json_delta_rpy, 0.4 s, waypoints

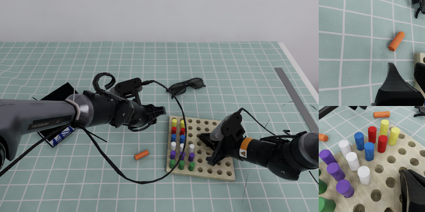R 331 -114 25, 58 60 -55, 71 -70 -1, 0. L 387 50 49, 49 -33 -81, -1 -93 37, 30. Camera 25 32 554, 63 -2 -78, -2 -100 2

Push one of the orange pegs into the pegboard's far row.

{"right": {"position": {"x": -1.6, "y": -1.1, "z": -3.7}, "rotation": {"roll": -1.0, "pitch": 1.2, "yaw": 0.2}}, "left": {"position": {"x": 6.7, "y": 4.6, "z": 3.6}, "rotation": {"roll": 9.6, "pitch": -12.7, "yaw": -17.2}, "grip": 0.31}}
